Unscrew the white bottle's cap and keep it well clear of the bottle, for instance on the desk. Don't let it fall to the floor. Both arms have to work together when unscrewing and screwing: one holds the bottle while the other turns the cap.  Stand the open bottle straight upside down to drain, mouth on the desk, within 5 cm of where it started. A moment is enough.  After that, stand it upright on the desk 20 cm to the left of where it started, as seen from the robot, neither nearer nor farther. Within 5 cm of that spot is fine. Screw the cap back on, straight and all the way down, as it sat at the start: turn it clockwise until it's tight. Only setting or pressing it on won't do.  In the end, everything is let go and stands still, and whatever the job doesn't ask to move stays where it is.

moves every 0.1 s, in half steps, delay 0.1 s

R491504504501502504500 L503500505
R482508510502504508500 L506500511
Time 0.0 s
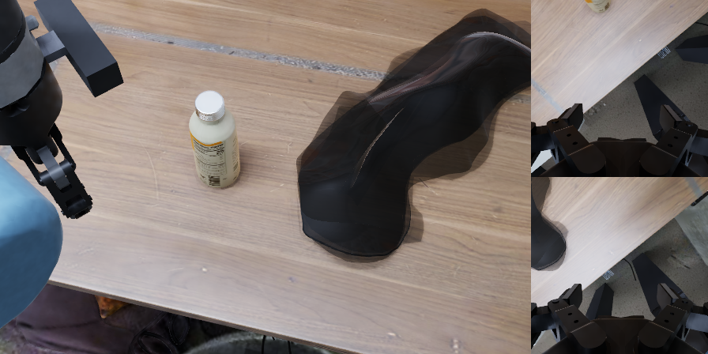C561 R573620288498600500560502420085 L453620317499600500558501419085

R453520522502512518500 L517500525
R427532533502518530500 L526502538
R387544545499528545500 L540504557
R354552556496536560500 L551506573
R324552560490544571500 L560508588
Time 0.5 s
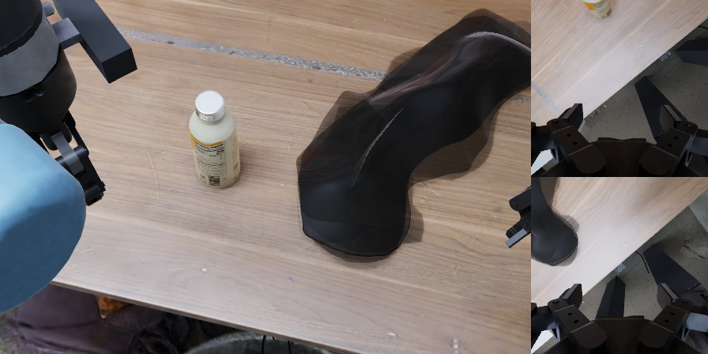C561 R563624293484599502552511415085 L457620322499600500558501419085

R304550560485550578500 L566512597
R289540556476556584500 L569516600
R282532552469558588500 L570522604
R276518545457560592500 L569528602
R274508541447562594500 L569532602
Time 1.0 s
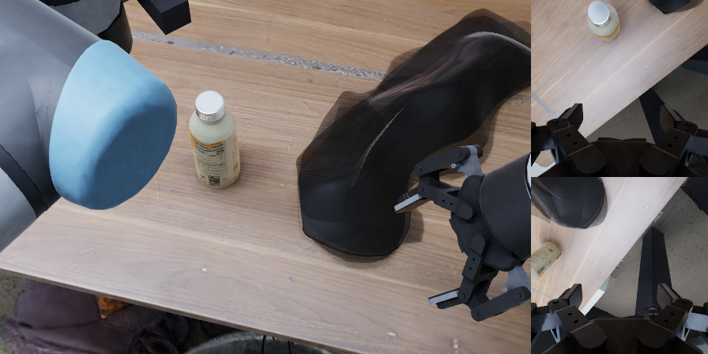C561 R533630302446584504520518404085 L467622337499600500558501419085

R277494536434562597500 L569542600
R280484534424562599500 L567548599
R294474531414560599500 L564558593
R308468530407558596500 L558566588
R329466530400554593500 L550568576
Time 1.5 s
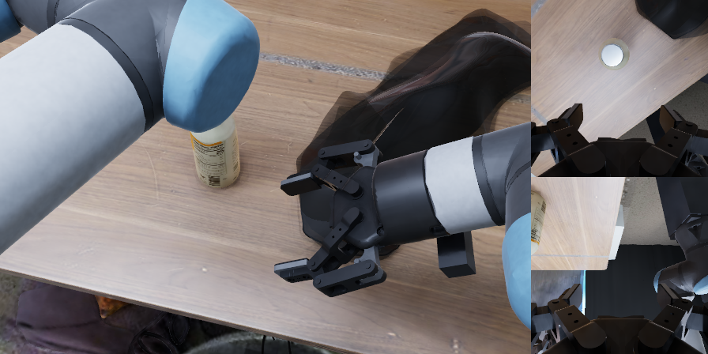C561 R500628308412548504487484402085 L477628351499600500558501419085

R345466533396550592500 L541568563500500498500
R367470537391546589500 L529558545
R383474540389544587500 L521546533
R405484544385540586500 L512532520
R420492549382538585500 L506520511
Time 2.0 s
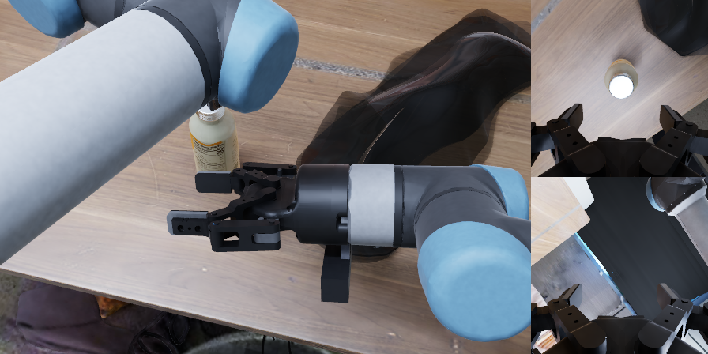C561 R479622314401507513486429431085 L483636359500600500558500419085

R439506553382534583500 L503512505
R452518555382532583500 L500508502
R467534558382532583500 L500506500
R480550561380532583500
R494570562380532583500
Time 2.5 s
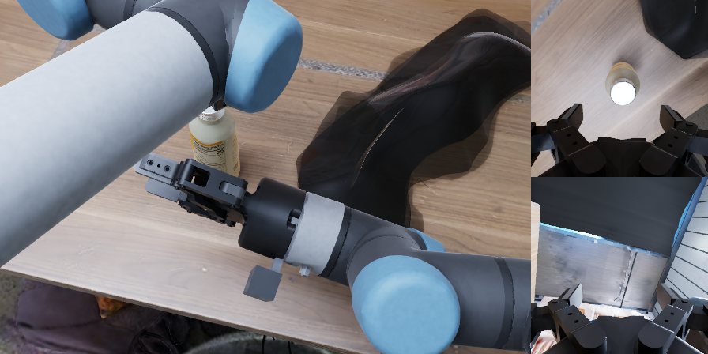C561 R471622323409479536516403484085 L483638360500600500558500419085

R505586564382532583500
R518606562382534585500
R530624559384536584500
R544644555387540586500
R555660550389542587500
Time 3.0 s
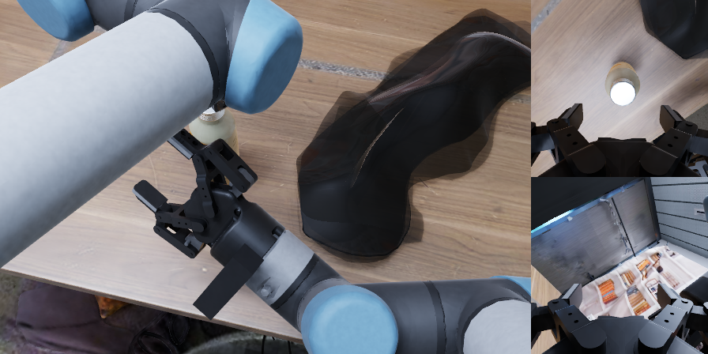C561 R472635333429474566558425533085 L483638360500600500558500419085

R569676541395546586500
R578686535399550585500
R580678523413550576500
R576664513424548568500
R562632504443538552500
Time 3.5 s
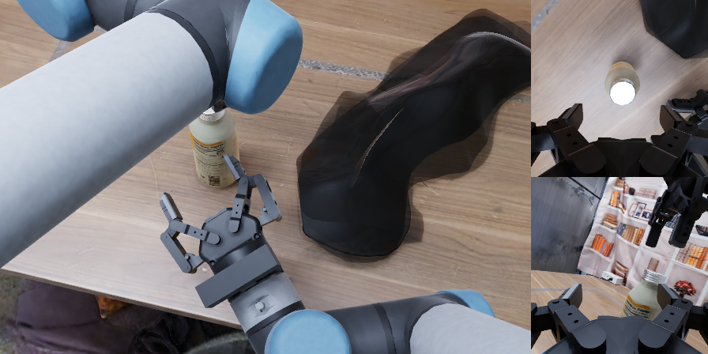C561 R482658339454488588587473542085 L483638360500600500558500419085

R549600500458530537500
R532566498474520524500
R520540498484512513500
R509524496491506506500
R504514497
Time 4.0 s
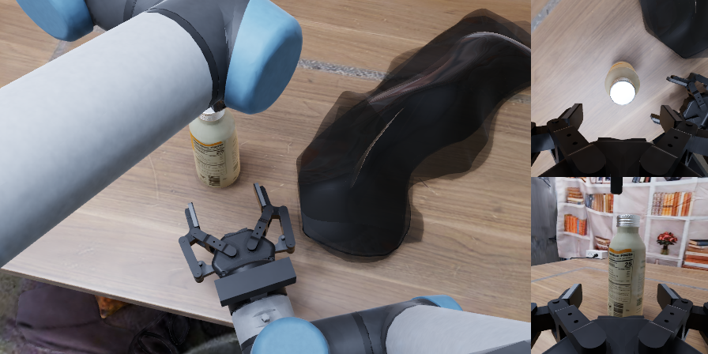C561 R489672340470500595595499530085 L483638360500600500558500419085

R502510498
R500506498
R500506498
R500506498
R502506508 L504500501500500500480
R504508518 L509502504500500500480
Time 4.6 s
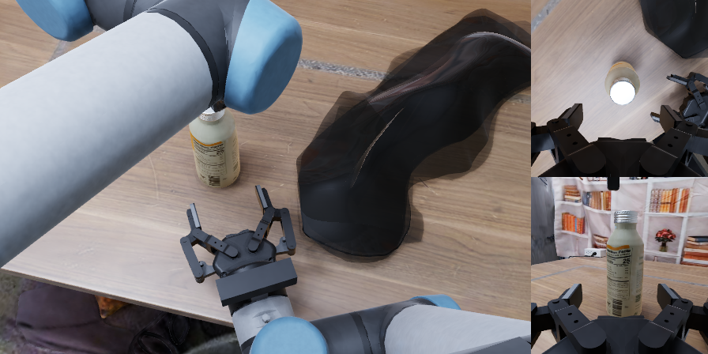C561 R489672340470500595595500530085 L483638360500600500558500419085

R501508545 L511514504500500500480
R497510568 L511528506
R489510590 L511542504500500500493
R480508606 L509554502
R473508611 L506560501
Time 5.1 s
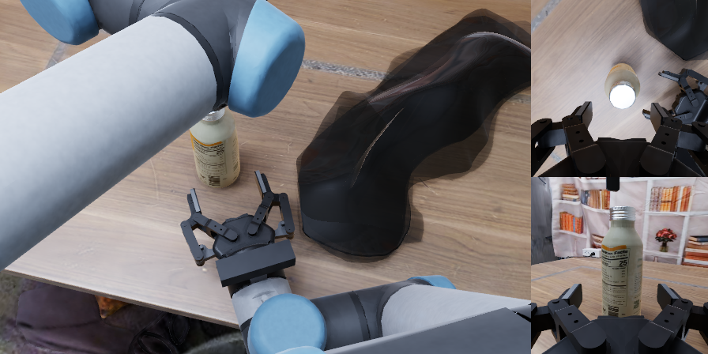C561 R488673349470500595595500530085 L484641360500600500558500419065

R469506612 L504562501
R472506595 L504554499
R476506576 L504544499
R484506550500500500460 L504532499
R489506529500500500460 L504522499
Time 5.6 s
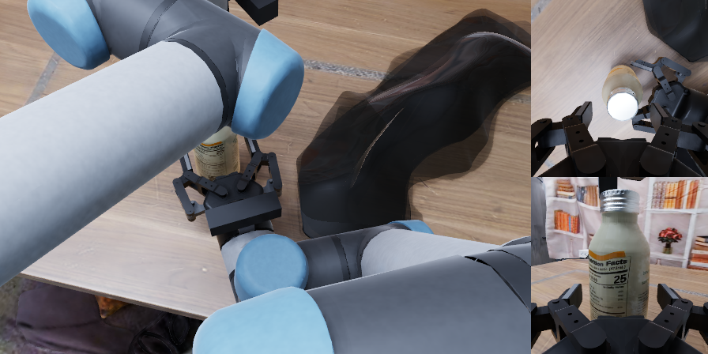C561 R485673364470500595595500530085 L484648361500600500558500419065

R495506513500500500460 L504514499
R497506505 L504510499
R498506500498500500465 L502508500
R498506498498500500477 L502504500
R500506498498500500477
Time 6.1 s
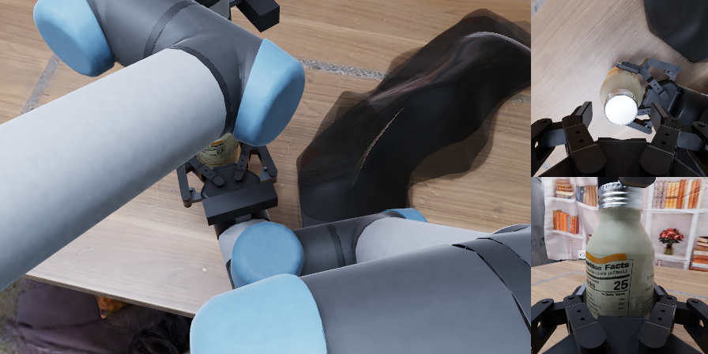C561 R484673366470500595595500530063 L485650361500600500558500419065

R500506498498500500477
R500506498
R500506498
R500506498
R500506498
R500506498 L500498502500500500478
R500506498 L501498504500500500478
R500506498 L501498504500500500473
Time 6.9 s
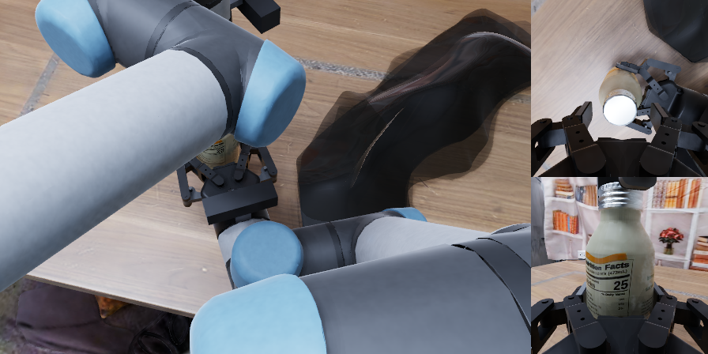C561 R484673366470500595595500530063 L485650360500600500558500419065

R499506496 L501498504500500500473
R499506496 L499498504500500500480
R499506496 L498498502500500500489
R499506496 L498498502500498500476
R499506496 L498498502500496500477
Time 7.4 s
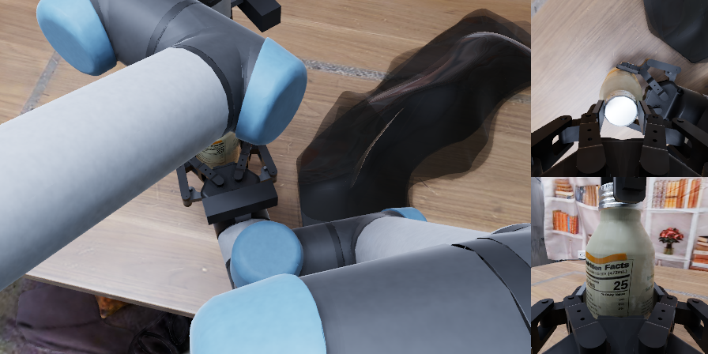C561 R484673366470500595595500530063 L485650361500600500558500419036

R499506496 L500498500500480500479
R499506496 L500498500500464500479
R499506496 L500496500500434500479
R499506496 L500496500500410500490
R499506496 L500496502500384500490
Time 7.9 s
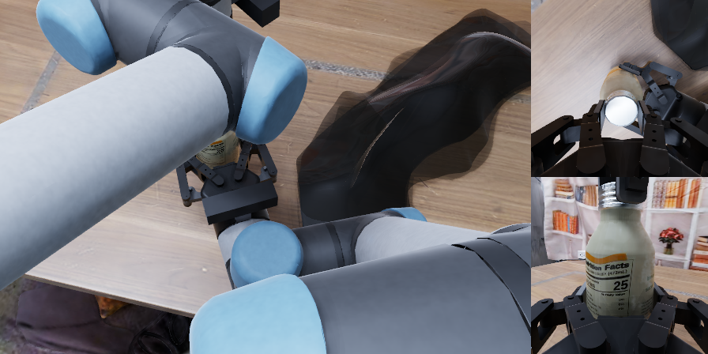C561 R484673366470500595595500530063 L485650361500600500572500431036

R500506498 L500496502500366500490
R500506498 L500496502500360500490
R500506498 L500496502502360500490
R500506498 L500496502502374500490
R502506498 L500496502502388500490
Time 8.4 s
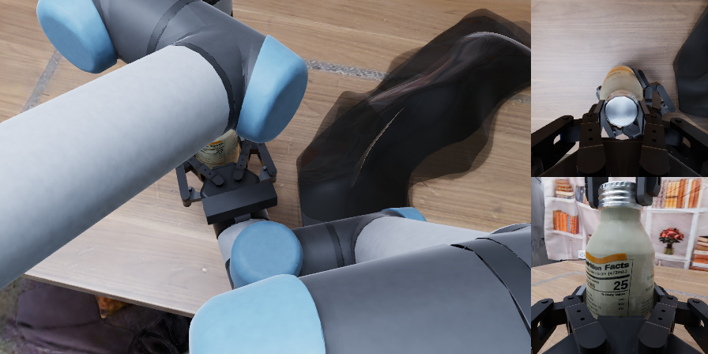C561 R484673366470500595595500530063 L485650361500600500600500492036

R502506498 L498496502502406500490
R502506498 L498494502502420500490
R502506498 L498492502502434500490
R502506498 L498488502500444500490
R502506498 L498478502500460500490
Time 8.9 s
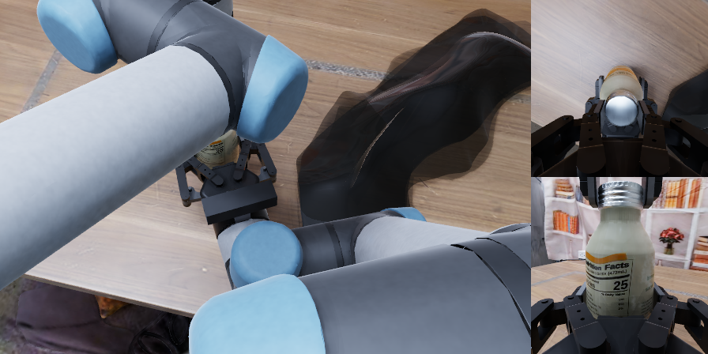C561 R484673366470500595595500530063 L485650361500600500593500536036

R502506498 L498468500500470500490
R502506498 L498458500502482500490
R502506498 L498450500502490500490
R502506498 L498458500
R502506498 L498468500
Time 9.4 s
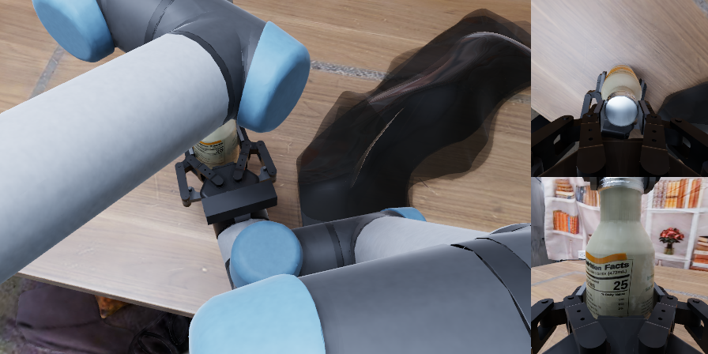C561 R484673366470500595595500530063 L485645361499600499588501547036

R502506498 L498480500
R502506498 L498486500
R502506498 L498492502
R502506498 L500494502
R502506498 L500498502
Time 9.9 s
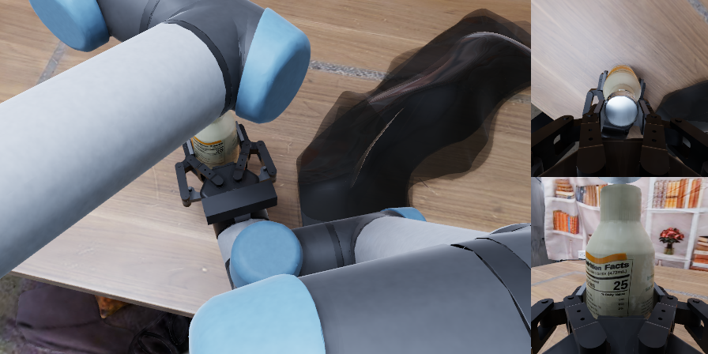C561 R484673366470500595595500530063 L485643361499600500588501547036

R502506498
R502506498
R502500498 L494484501500492500490
R502494498 L490468502500484500490
R501476496502500489490 L457438511500466500490
R499460496506500478490 L426414519500450500490
R499446496517500444490 L384410529500442500490
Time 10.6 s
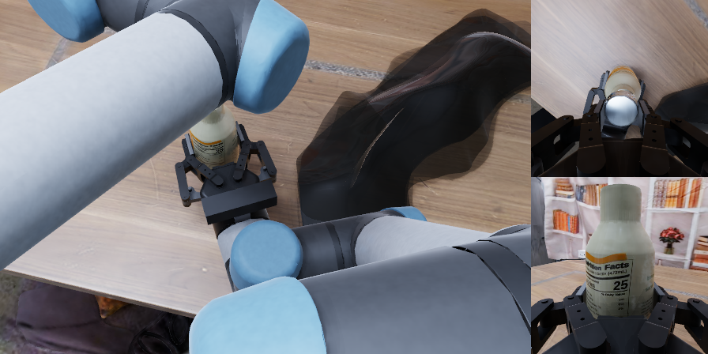C561 R484672366470501595595498530063 L482638362499600500584501555036

R497438496527500413490 L350416536502438500490
R497440496536500385490 L325434543502440500490
R495444497543500367490 L311452546502444500490
R495454497545500358490 L305470547500450500490
R493464497548498354490 L305482547500454500490
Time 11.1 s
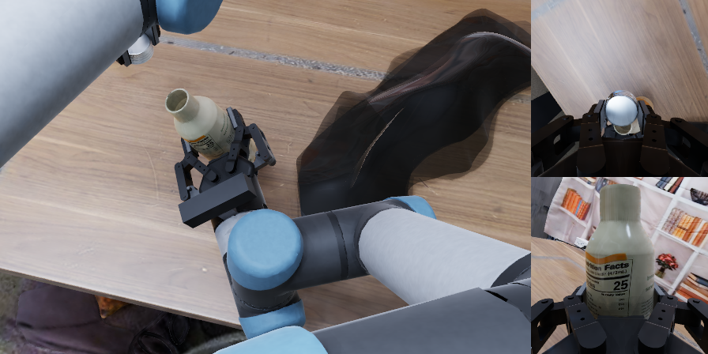C561 R483665365470501595581447526063 L459627368499600500563500578036

R494472499548498354490 L336492539500464500490
R494480499548498352490 L365500531500472500490
R494484499548498352490 L410504520500482500490
R493488497548500352490 L444504513500490500490
R493490497550500351490 L469504508
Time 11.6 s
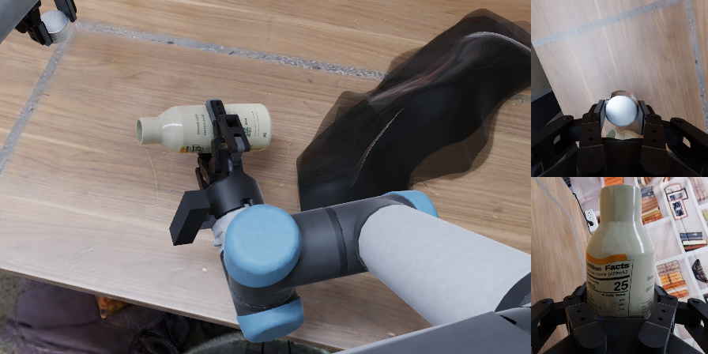C561 R483663365470501595518402507063 L438626373499600500550500587036

R493490497550500351490 L485504505
R495492497550498351490 L493504504
R495494497548498352490 L496504503
R495498497548500352490 L496504503
R495504495548500352490 L498504502
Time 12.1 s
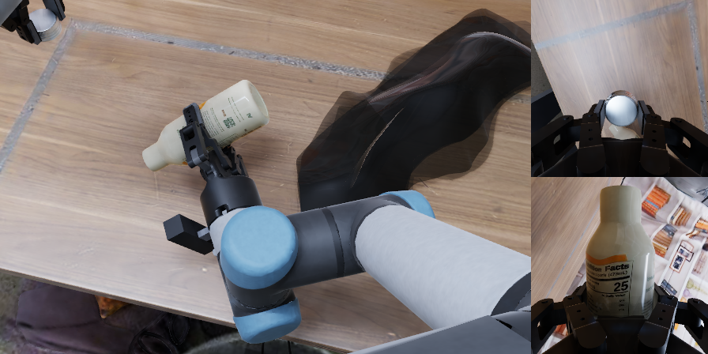C561 R482662365470501595445418483063 L436626373499600500549500587036

R493512495548500352490
R493520495548500352490
R495532495540500376490
R497542496533500398490
R497542496521500433490
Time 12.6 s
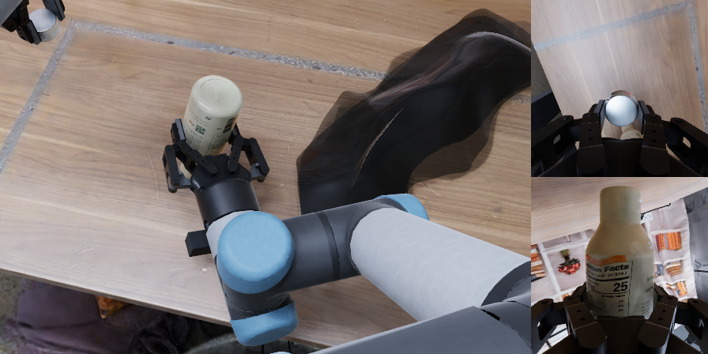C561 R481665364470500595406481471063 L436626373499600500549500587036

R499538496512500459490
R499528496506500478490
R500518498504500489490
R500510498
R500506498
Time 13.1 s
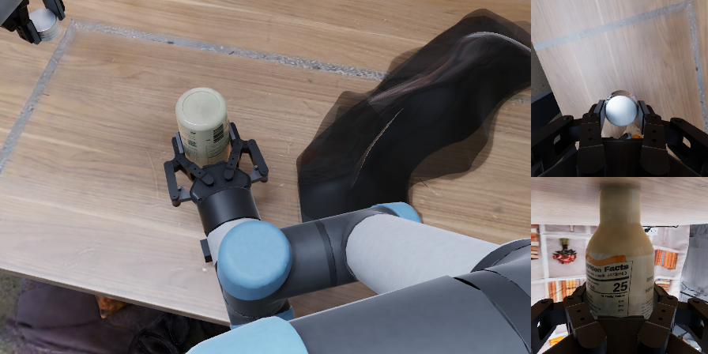C561 R481670364470500595405500470063 L436626374499600500549500587036

hold
hold
hold
R502502498
R502504498
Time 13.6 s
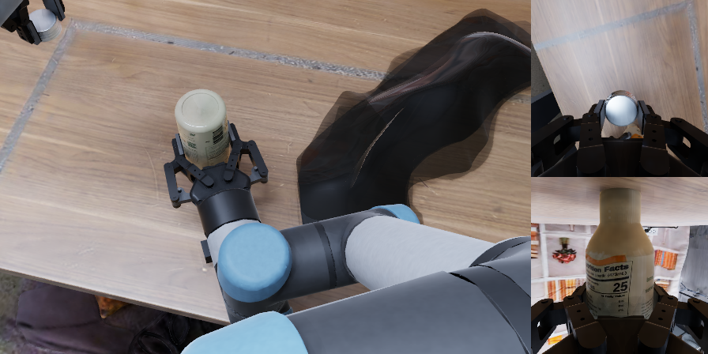C561 R481670364470499595405500470063 L436627373499600500549500587036

R502504498498500500522
R500504500498500500522
R500504500498500500522
R500506500498500500522
R500504500498500500521
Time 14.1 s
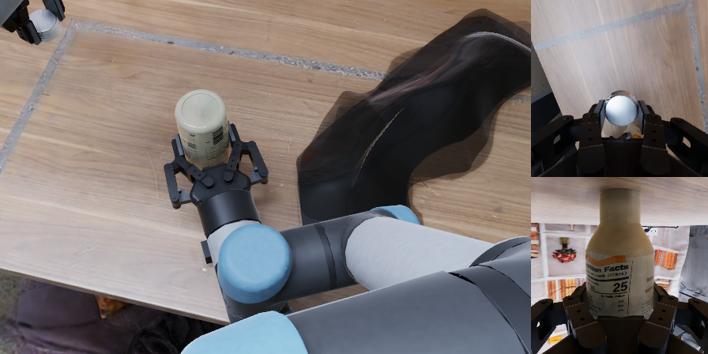C561 R481670364470499595405500470079 L436627373499600500549500587036

R500502500498500500506
hold
hold
hold
hold
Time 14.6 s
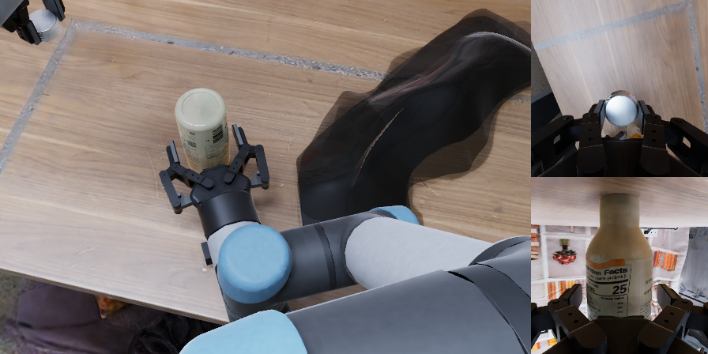C561 R481671364470500595405500470085 L436627373499600500549500587036

hold
hold
R500496502
R500496502
R500496502
R500496502
R500496502
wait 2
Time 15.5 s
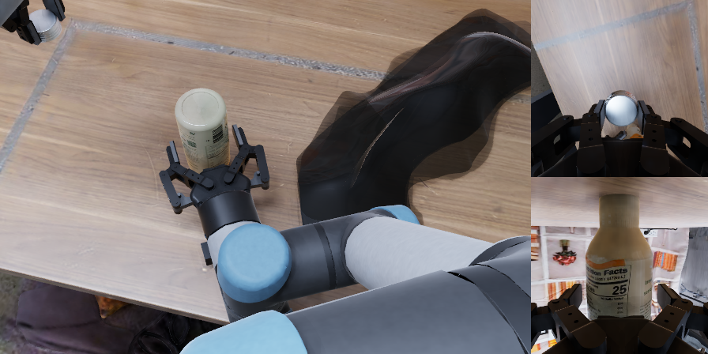C561 R481671364470500595405500470085 L436627373499600500549500587036

R500498500502500500460
R500500500500500500460
R500500500500500500460
hold
R502496500500500500465
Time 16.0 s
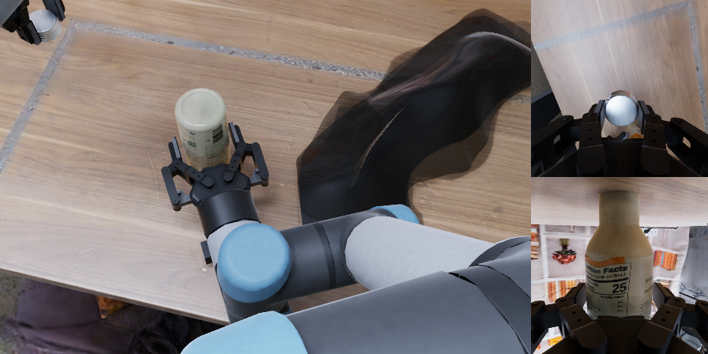C561 R481670364470500595405500470063 L436627373499600500549500587036

R502490500500500500477
R492478502495496517477
R482468504488492533477
R461462510475486568490
R445460513464480595490
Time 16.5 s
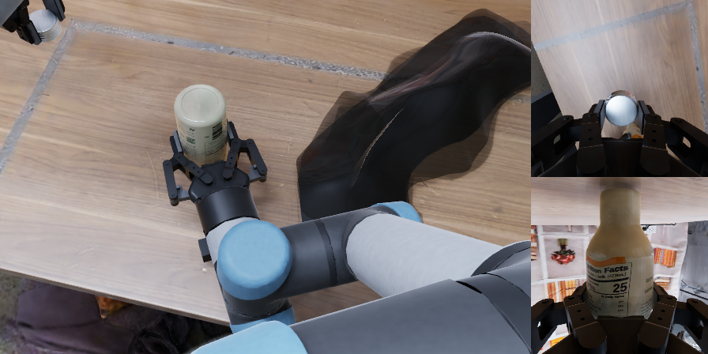C561 R479667364468500595406491468063 L436627373499600500549500587036

R432464518452476618490
R422470520444474629490
R418478518437472635490
R414484519431472636490
R414494519425470635490
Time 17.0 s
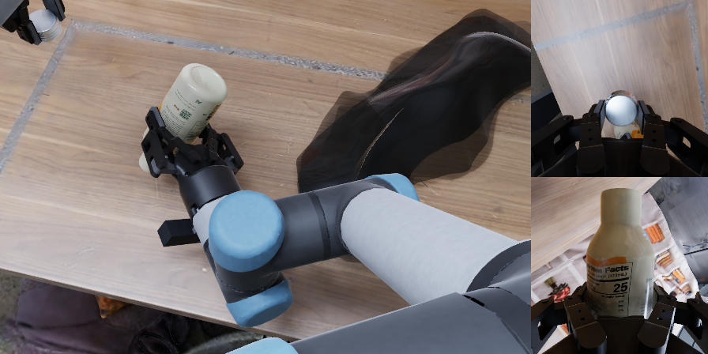C561 R469662367456500590436430469063 L436627373499600500549500587036

R414500519421470634490
R414504517416470633490
R414508517414470629490
R414510517409470626490
R412510518404470623490
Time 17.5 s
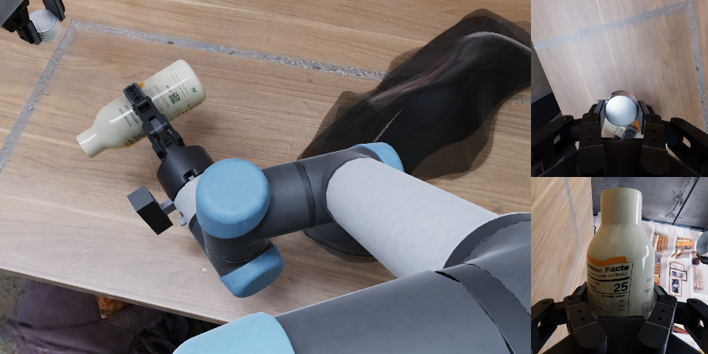C561 R456660371443500582502400501063 L436627373499600500549500587036

R412512518400470620490
R412514518397470618490
R414520517392470613490
R414526517390470612490
R414538517387470606490
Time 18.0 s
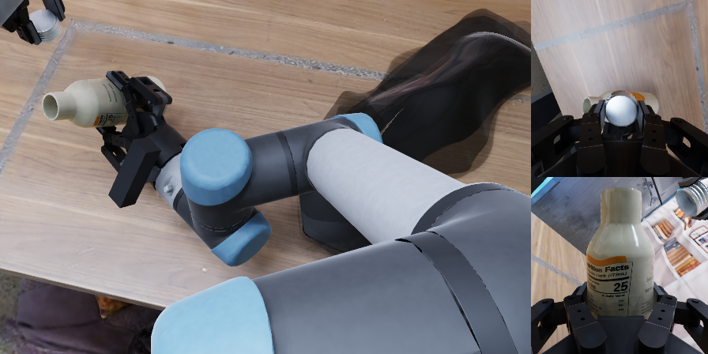C561 R444661374430500572553433552063 L436627373499600500549500587036

R414548517384470603490
R431560512404476580490
R447568509426482560490
R466564503452488536490
R480556500471494520490
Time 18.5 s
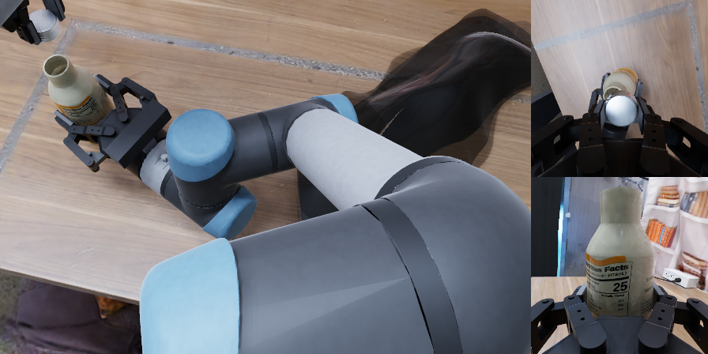C561 R434667376422500562562492578063 L436627373499600500549500587036

R487542498485496509490
R493530497493498504490
R495522497
R495516497
R497514496
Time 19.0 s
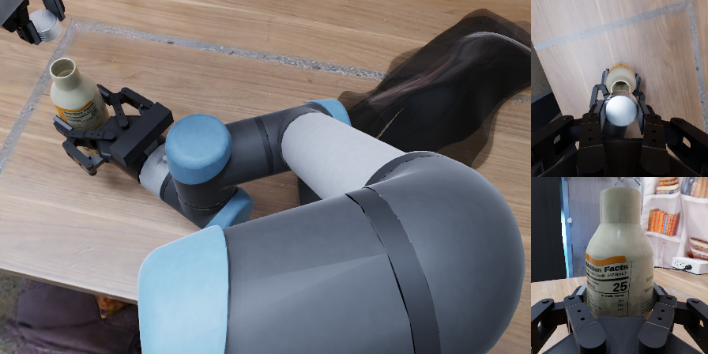C561 R433671377421500561561499579063 L436627373499600500549500587036

R497512496
R497512496
R497510496
R497512496 L500508500
R497512496 L500518500
R497510496 L500544498500504500490
R497510496 L500568498500506500490
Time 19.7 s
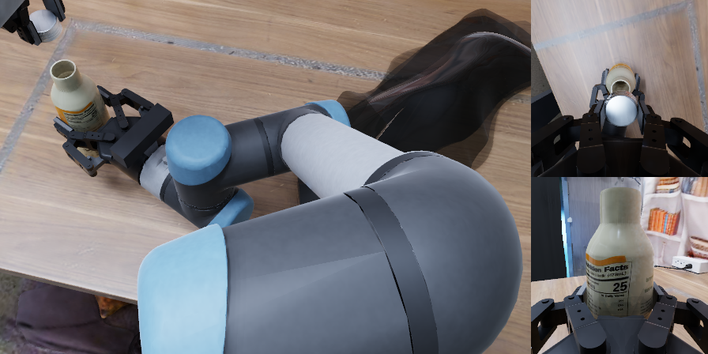C561 R433672377421500561561499579063 L436627373499600500549500587036

R497508496 L500588498500508500490
R497508496 L500602498500510500490
R498506498 L500592498498510500490
R500506498 L500580498498508500490
R500504498 L500562500498506500490
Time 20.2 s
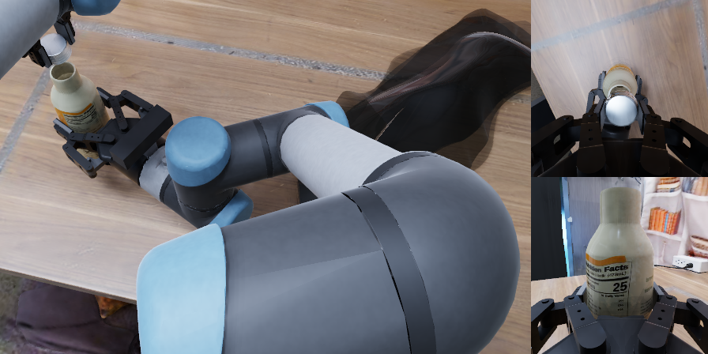C561 R432672376421501561561500579063 L436639373500600501553500585036

L500552500
L500544500
L500540500
L500538498
L500536498
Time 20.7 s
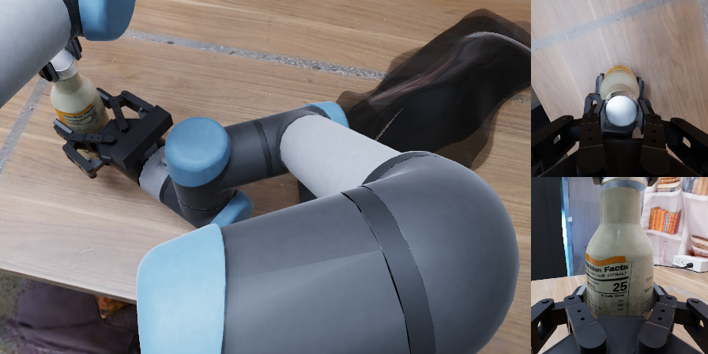C561 R432672376421501561561500579063 L436645373500600501554500584036

L500534498
L500532500
L500526500
L500520500
L500516500
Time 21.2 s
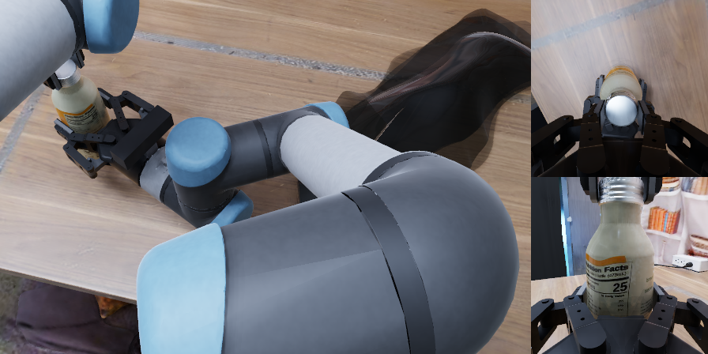C561 R433673376421501561561500579063 L436649373499600500554500584036

L500512500
L500510500
L500508500
L500508500
L500508500
L500506500
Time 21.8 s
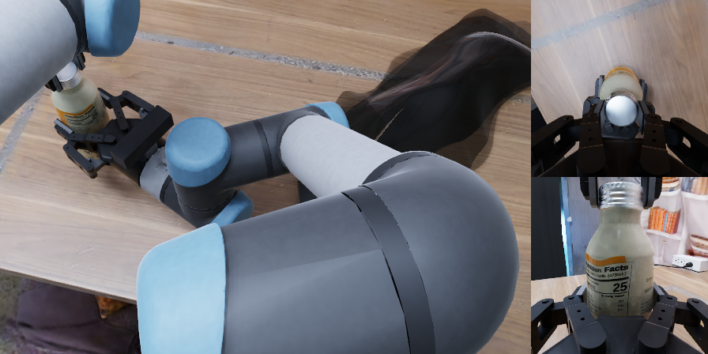C561 R433673376421501561561500579063 L436650373499600500554500584036

L500506500
hold
L500502500500508498490
L500500500500516498490
L500500500500536498490
L500500500500552500490
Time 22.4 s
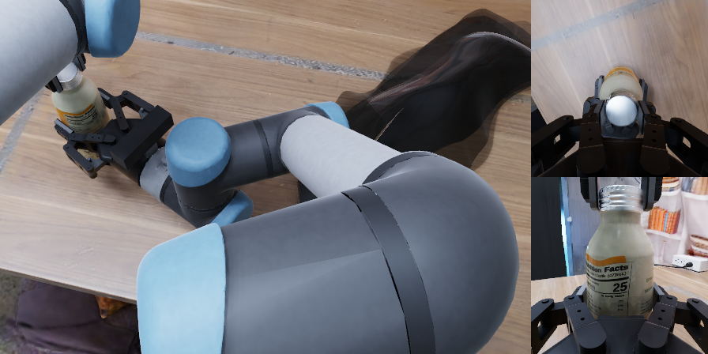C561 R433673376421501561561500579063 L436650373500600500558500581036

L500498500500578500490
L500496500500598500490
L500496500500618500490
L500496500500632500490
L500496500500636500490
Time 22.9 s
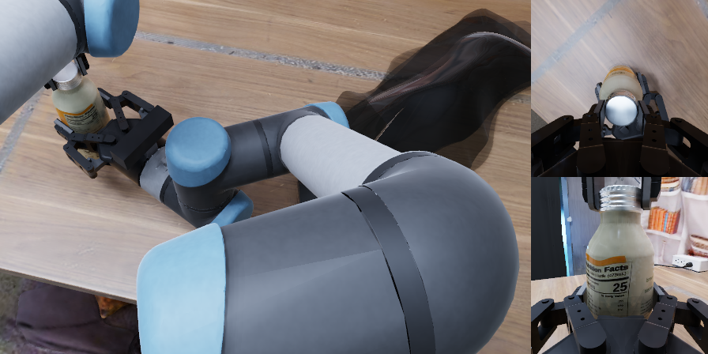C561 R433673376421501561561500579063 L436650373500600500589500546036

L502496502500634500490
L502496502500622500490
L502496502500608500490
L502496502500588500490
L502498502500570500490
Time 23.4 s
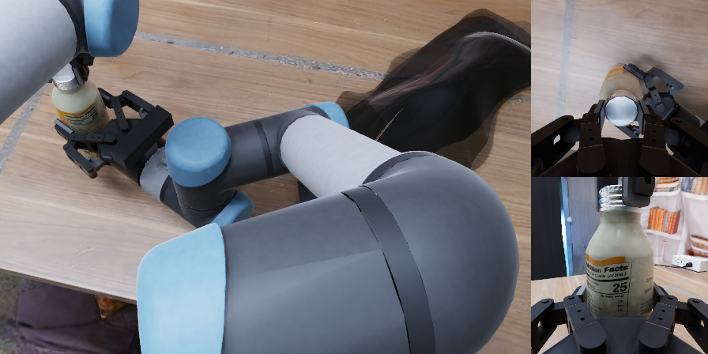C561 R433673376421501561561500579063 L436650373500600500599500484036

L502498502500554500490
L502498502500542500490
L502498502500528500490
L502498502500516500490
L502498502500510500490
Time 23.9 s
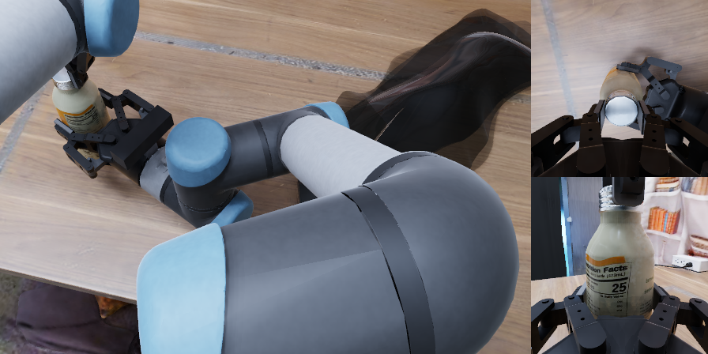C561 R433673376421501561561500579063 L436650373500600500592500461036

L502498502
L502498502
L502498502
L502498502
L502498502
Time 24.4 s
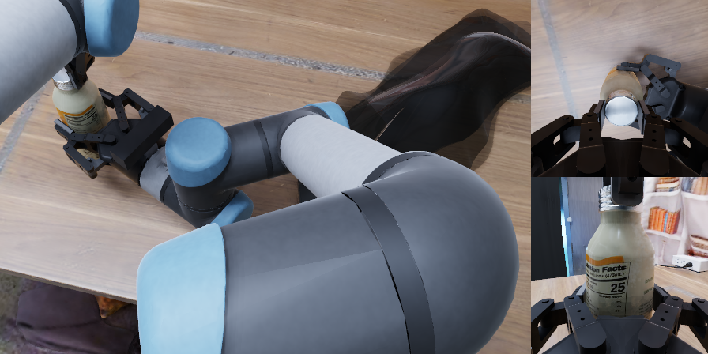C561 R433673376421501561561500579063 L436650373500600500591500459036

L502498502500500500540
L502496502500500500540
R498500498500500500522 L502498502500500500540
R498500498500500500522 L502498502500500500540
R498500498500500500522 L502486502500500500540
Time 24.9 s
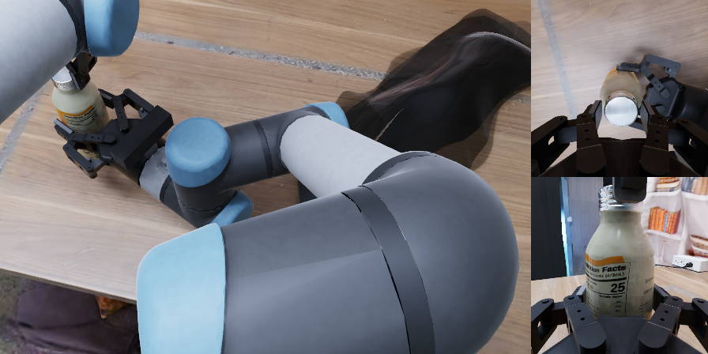C561 R432673376421501561561500579063 L436650373500600500591500459058

R500502500500500500522 L502474502500500500527
R511500492500500500521 L502442502500500500513
R522500485500500500506 L502412502502500500509
R548496466 L502386502
R574490451 L502370500
